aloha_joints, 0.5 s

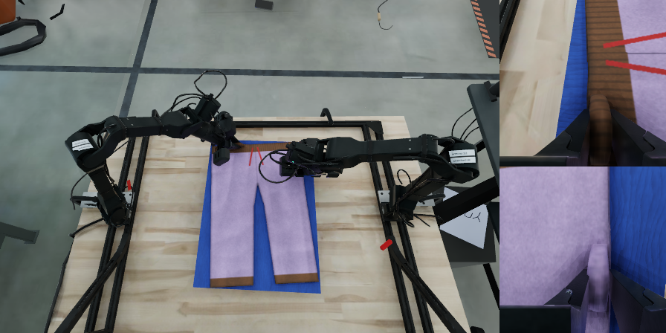R joints -14 91 60 -44 16 72, 128 -155 99, 33 18 -92, 4 -98 -18, 13. L joints 40 104 64 -11 26 28, 228 61 101, 3 -72 -70, -100 -3 -1, 12. Camera -254 6 919, 44 1 -90, -1 -100 -2
[0.700, 1.818, 1.118, -0.184, 0.448, 0.492, 0.15, -0.243, 1.581, 1.047, -0.770, 0.274, 1.262, 0.16]

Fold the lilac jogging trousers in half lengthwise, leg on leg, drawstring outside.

[0.649, 1.721, 1.127, -0.235, 0.358, 0.501, 0.00, -0.158, 1.418, 0.837, -0.542, 0.395, 1.302, 0.00]
